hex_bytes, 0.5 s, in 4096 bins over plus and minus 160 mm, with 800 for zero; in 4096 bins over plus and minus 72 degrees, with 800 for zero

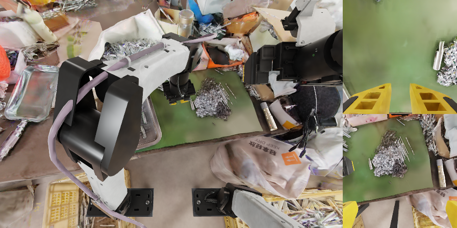R 228 244 216, 3 88 48, 100 -2 -2, 94. L 28 471 285, 3 100 4, 98 -3 19, 19. Camera 550, 0 90 44, 100 0 0

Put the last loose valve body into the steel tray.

8008008008008008000007D19FA99C7FA7FC810CC6
